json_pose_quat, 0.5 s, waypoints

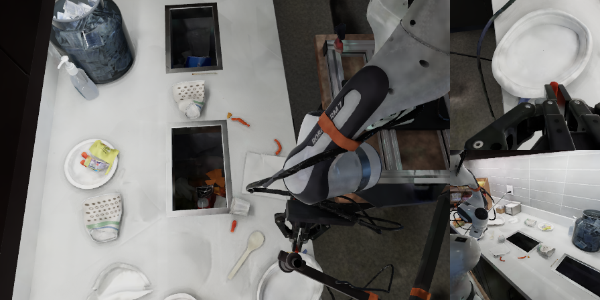R 256 434 81, 7 68 -73, 100 -10 0, 9. Camera 431 499 904, 0 -36 -93, -100 0 0
{"arm": {"position": [0.256, 0.434, 0.081], "rotation": [0.245, -0.689, -0.626, -0.272], "gripper": 0.009}}

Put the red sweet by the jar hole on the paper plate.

{"arm": {"position": [0.243, 0.482, 0.051], "rotation": [0.243, -0.703, -0.603, -0.287], "gripper": 0.000}}
